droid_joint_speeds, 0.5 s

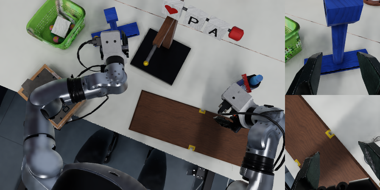R joints -54 -65 31 22 11 26 84, 312 -211 84, 9 47 -88, 92 -37 -11, 60. L joints -58 42 -58 0 -84 4 83, 403 162 94, 82 43 -38, 46 -89 0, 46. Camera 133 -37 833, 18 7 -98, 37 -93 0

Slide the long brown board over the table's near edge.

[-0.22, 0.19, 0.46, 0.11, 0.01, -0.14, 0.00, 0.27, 0.00, 0.00, 0.00, 0.00, 0.00, 0.00, 0.00, 0.45]
